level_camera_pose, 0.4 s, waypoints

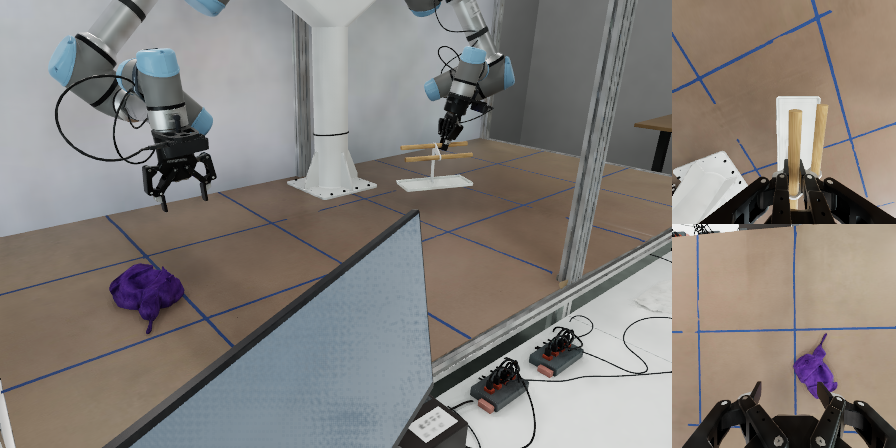R -329 370 1031, 6 100 3, -81 7 -58, 88. L 363 385 1668, -25 97 -6, 25 0 -97, 16. Camera 599, 0 37 93, 100 0 0
R418593508506600503419507442088 L591596667475597494525500403016

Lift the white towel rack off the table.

L577586658479597485559500419000
